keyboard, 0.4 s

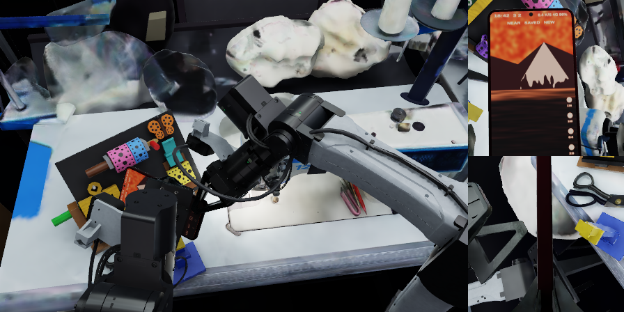R -56 559 299, -70 66 -28, 37 67 65, 9. L -117 550 287, -10 58 81, 31 -76 57, 98. Camera 820, 0 81 58, 100 0 0

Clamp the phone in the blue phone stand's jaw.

R> w1 x9 L> d1 r6 s8
